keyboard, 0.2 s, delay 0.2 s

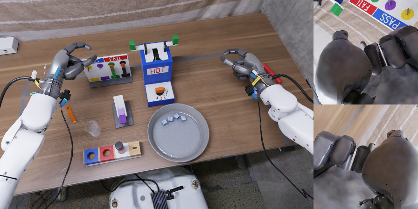R 260 617 526, -87 8 48, -46 -45 -76, 38, tips -13 -145 236, -11 -188 236, 4 -143 136, 26 -145 127, 36 -153 115. L -229 542 476, 81 33 49, -55 12 83, 38, tips -50 147 225, -50 194 226, -16 144 127, 5 147 123, 21 152 116. Camera 763, 0 89 46, 100 0 0

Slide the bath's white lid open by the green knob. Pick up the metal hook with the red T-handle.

R> d50 f17 s6 k5 e3 l11 L> d24 r3 w10 k1 e3 j14
